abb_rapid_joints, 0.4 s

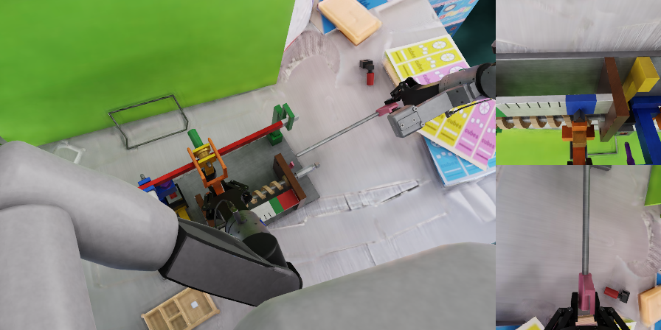R joints -77 116 24 -86 19 -13 13, 422 -357 99, 36 30 -88, 89 16 42, 16. L joints -83 2 139 -109 53 55 -79, 362 38 124, 72 11 -68, -15 99 0, 16. Camera 117 64 928, 32 -11 -94, -32 -95 0
T_ROB_R: MoveAbsJ [-77.1,116.5,24.3,-86.0,19.1,-13.0,12.5], vmax, fine, tool0;
T_ROB_R: g_MoveTo 15.8;
T_ROB_L: MoveAbsJ [-83.4,2.0,139.3,-109.3,53.2,54.8,-78.6], vmax, fine, tool0;
T_ROB_L: g_MoveTo 15.8;

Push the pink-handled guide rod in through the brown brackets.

T_ROB_R: MoveAbsJ [-80.1,118.6,25.6,-84.7,21.4,-12.1,11.2], vmax, fine, tool0;
T_ROB_R: g_MoveTo 0.0;
T_ROB_L: g_MoveTo 0.0;
